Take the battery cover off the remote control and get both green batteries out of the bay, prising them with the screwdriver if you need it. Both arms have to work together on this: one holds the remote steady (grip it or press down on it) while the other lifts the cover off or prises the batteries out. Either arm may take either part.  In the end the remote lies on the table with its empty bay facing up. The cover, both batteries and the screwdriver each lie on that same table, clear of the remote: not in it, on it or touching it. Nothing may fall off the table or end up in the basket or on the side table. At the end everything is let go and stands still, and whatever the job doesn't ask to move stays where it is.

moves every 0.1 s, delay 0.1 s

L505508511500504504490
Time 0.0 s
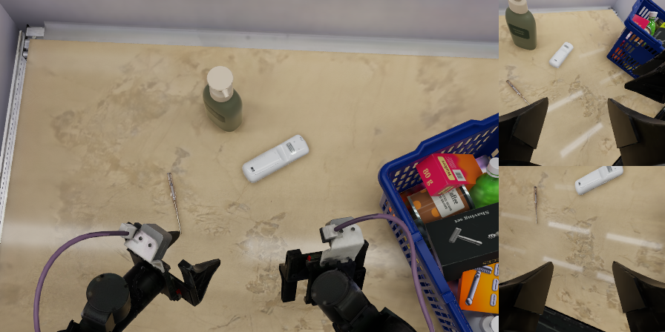C575 R531779281469563571595524520087 L484763283561530574579468448086

L511516523500507508490
L515520531500510510492
L519517537503513511500
L520505539507515509500
L519491539512515507500
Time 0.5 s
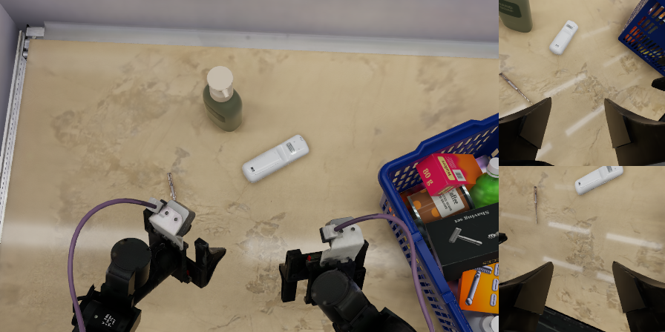C575 R531779281469563571595524520087 L488778290561546564579472446077

L521490542513516507500
L520496542511516508500
L520501540509516509500
L520504540508516509500
L519506538507516510500
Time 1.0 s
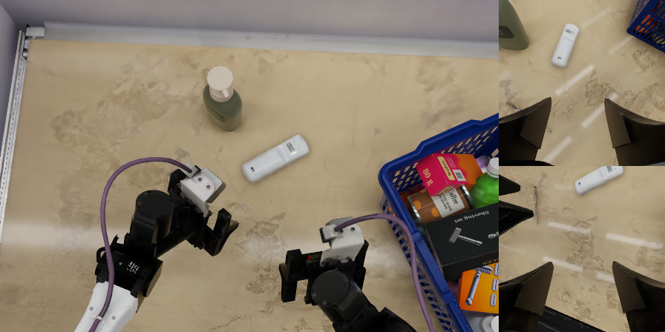C575 R531779281469563571595524520087 L494784305564552556572483433077

L519507535506516510500
L519511534504517510500
L520514532503517511500
L519513529503517510500
L521517526502515509500
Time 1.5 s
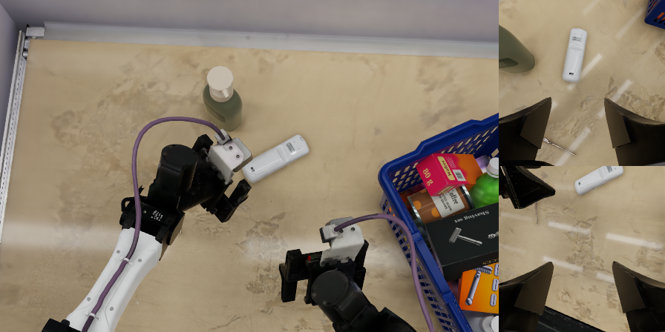C575 R531779281469563571595524520087 L499791321564560548563495423077

L523519522502514508500
L522514516501512505500
L522515512501509503500
L520512510501506501500
L520509511502505499500
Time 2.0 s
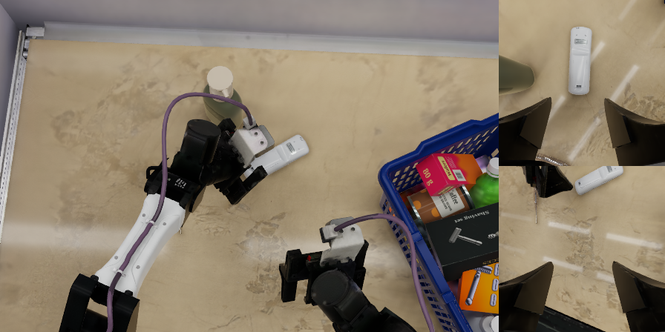C575 R531779281469563571595524520087 L504801328563567540555499416077

L518504510503504498500
L517501511504503498500
L516497512505502498500
L517495513506502497500
L516496512505502497500
